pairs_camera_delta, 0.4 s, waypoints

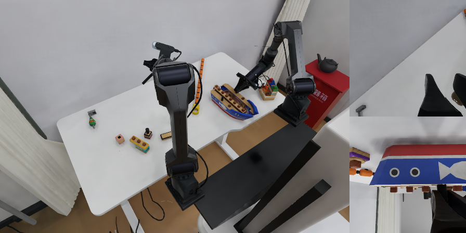R 352 -149 1238, -72 69 10, 54 64 -54, 12. L -69 -221 984, -15 -21 97, 96 21 20, 32. Camera 932, 0 -64 -77

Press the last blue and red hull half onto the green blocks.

R: position x=-9 y=+3 z=-1 rotation rx=+0.2 ry=-0.2 rz=+0.0 grip=-12 | L: position x=+0 y=+0 z=+0 rotation rx=-0.1 ry=+0.0 rz=+0.0 grip=+1
